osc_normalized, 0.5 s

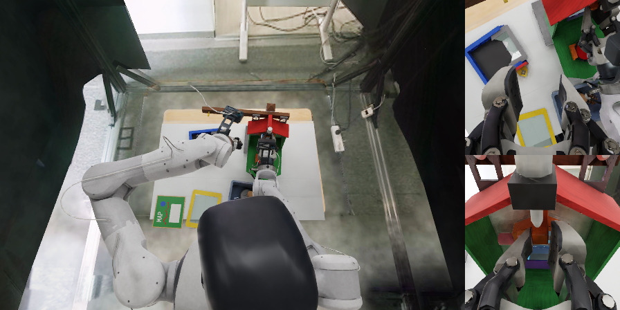R 561 -128 189, 100 -9 -2, -9 -100 0, 16. L 485 21 322, 56 -26 -79, -43 -90 0, 42. Camera 29 17 1239, 39 1 -92, 0 -100 -1

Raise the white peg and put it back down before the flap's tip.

[-0.001, 0.001, -0.002, 0.004, 0.001, -0.002, 0.52, 0.044, -0.185, -0.011, 0.000, 0.000, 0.000, 0.33]
